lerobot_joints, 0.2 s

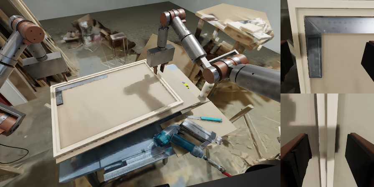R joints -23 84 82 -45 12 111 -1, 748 -233 127, 0 -1 -100, 27 -96 1, 36. L joints -146 -80 123 -81 -33 119 -61, 718 310 166, 11 4 -99, 27 -96 -1, 71. Torso joints 542. Base. Head -11 49. Camera 154 -13 632, 65 -12 -75, -18 -98 0
{"right_j1.pos": -23.4, "right_j2.pos": 83.7, "right_j3.pos": 81.5, "right_j4.pos": -45.1, "right_j5.pos": 12.3, "right_j6.pos": 110.7, "right_j7.pos": -1.2, "right_grip.pos": 50, "left_j1.pos": -145.6, "left_j2.pos": -80.0, "left_j3.pos": 122.7, "left_j4.pos": -80.7, "left_j5.pos": -33.1, "left_j6.pos": 119.1, "left_j7.pos": -61.1, "left_grip.pos": 99, "t1.pos": 542.0, "forward.pos": 0.0, "left.pos": 0.0, "turn_left.pos": 0.0, "pan.pos": -10.7, "tilt.pos": 48.7}

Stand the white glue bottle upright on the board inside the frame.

{"right_j1.pos": -22.6, "right_j2.pos": 83.6, "right_j3.pos": 81.5, "right_j4.pos": -45.2, "right_j5.pos": 12.3, "right_j6.pos": 111.4, "right_j7.pos": -1.2, "right_grip.pos": 50, "left_j1.pos": -146.5, "left_j2.pos": -80.1, "left_j3.pos": 122.6, "left_j4.pos": -80.4, "left_j5.pos": -33.3, "left_j6.pos": 119.5, "left_j7.pos": -61.1, "left_grip.pos": 100, "t1.pos": 542.0, "forward.pos": 0.0, "left.pos": 0.0, "turn_left.pos": 0.0, "pan.pos": -10.6, "tilt.pos": 48.6}
